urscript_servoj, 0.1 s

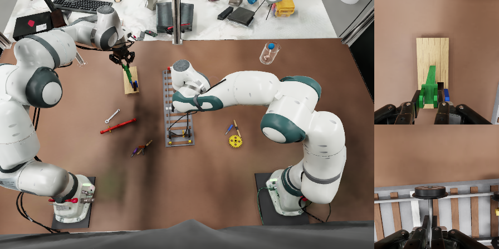R joints 58 33 -8 -101 5 133 137, 414 -14 90, 0 -1 -100, -100 0 0, 7. L joints -14 32 -8 -91 6 122 -32, 652 304 155, -1 1 -100, 15 -99 -1, 28. Camera -154 -9 1117, 41 -2 -91, -3 -100 2
servoj([1.0074, 0.5707, -0.1335, -1.7710, 0.0911, 2.3208, 2.3895]) # right
rq_move(235) # right
servoj([-0.2420, 0.5612, -0.1313, -1.5889, 0.1061, 2.1338, -0.5502]) # left
rq_move(174) # left

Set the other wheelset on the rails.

servoj([1.0198, 0.6027, -0.1198, -1.7148, 0.0805, 2.2976, 2.3807]) # right
rq_move(255) # right
rq_move(255) # left
